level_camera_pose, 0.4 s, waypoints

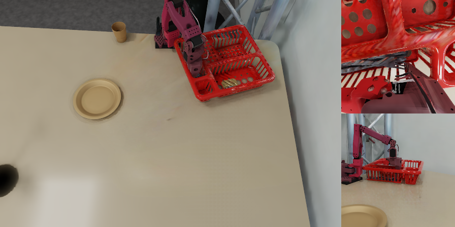R 80 708 525, 1 100 -4, 11 -4 -99, 112. Camera 740, 0 89 45, 100 0 0
R520677381501600496511496401112

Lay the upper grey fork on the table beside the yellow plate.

R520676379502600495510494401112
